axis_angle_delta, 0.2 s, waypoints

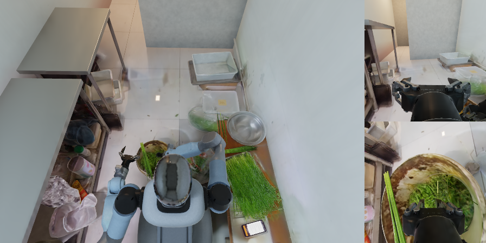R 417 156 325, 28 45 -85, -6 -87 -48, 30. L 390 312 584, 95 -15 -27, -16 -99 -1, 104. Camera -124 -21 1841, 50 -2 -86, 0 -100 2

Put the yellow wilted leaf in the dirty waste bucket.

right position: -0.6 -0.3 5.3; rotation: 0.57 0.21 0.80 0.8; gripper: 3.8
left position: 0.0 0.0 0.0; rotation: 0.87 0.40 0.30 0.1
